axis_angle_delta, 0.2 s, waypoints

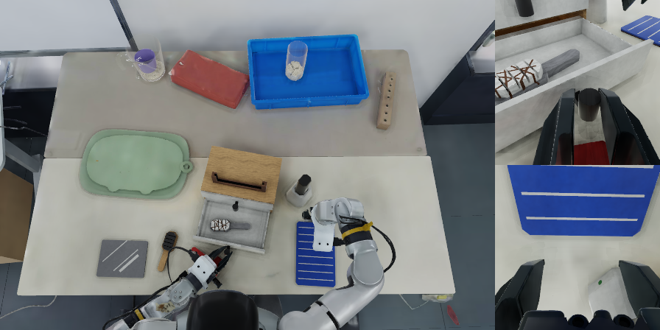R 301 -229 41, 17 -1 -98, 4 100 0, 59. L 202 20 47, 69 -67 -26, -70 -72 -1, 16. Camera 56 -44 1085, 35 1 -94, 1 -100 -1

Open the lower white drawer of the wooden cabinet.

right position: 0.0 0.0 0.0; rotation: -0.73 0.05 -0.68 0.1; gripper: 6.0
left position: -0.8 -0.1 0.0; rotation: -0.24 0.43 -0.87 1.1; gripper: 1.1
